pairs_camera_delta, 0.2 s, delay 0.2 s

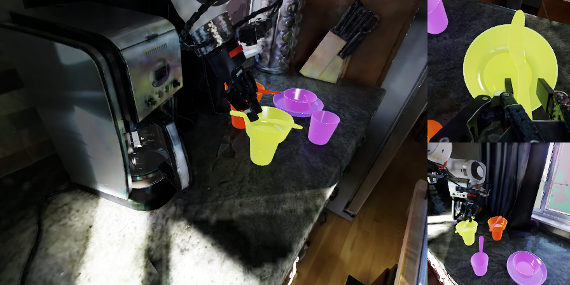R 98 -71 547, 50 80 34, -38 55 -74, 34. Camera 422, 2 -80 -61

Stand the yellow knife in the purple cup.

position x=+8 y=+9 z=+4 rotation rx=+1.0 ry=-1.3 rz=+0.9 grip=+1
